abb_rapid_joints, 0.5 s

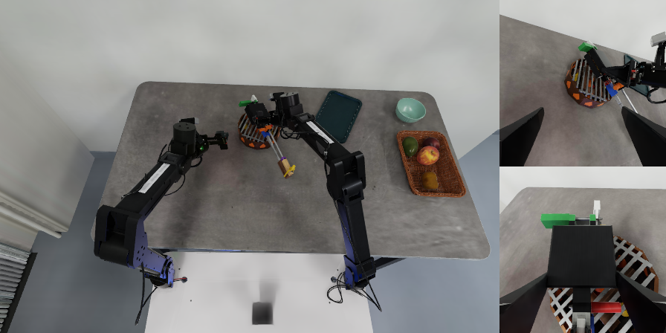R joints 21 135 117 -20 -21 12, 580 -13 117, 54 56 -63, 44 -82 -35, 76. L joints -14 86 59 -3 14 -23, 431 154 198, 75 -42 -51, -20 -88 43, 86. Camera -126 47 979, 49 -1 -87, 1 -100 2
T_ROB_R: MoveAbsJ [20.9,134.7,116.8,-19.9,-21.0,11.8], vmax, fine, tool0;
T_ROB_R: g_MoveTo 76.4;
T_ROB_L: MoveAbsJ [-14.1,85.7,59.0,-3.1,14.3,-22.5], vmax, fine, tool0;
T_ROB_L: g_MoveTo 86.4;

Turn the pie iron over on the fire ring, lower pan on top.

T_ROB_R: MoveAbsJ [20.1,126.9,98.6,9.1,-28.0,35.8], vmax, fine, tool0;
T_ROB_R: g_MoveTo 34.8;
T_ROB_L: MoveAbsJ [-19.7,92.5,53.7,24.2,13.0,-45.0], vmax, fine, tool0;
T_ROB_L: g_MoveTo 87.6;
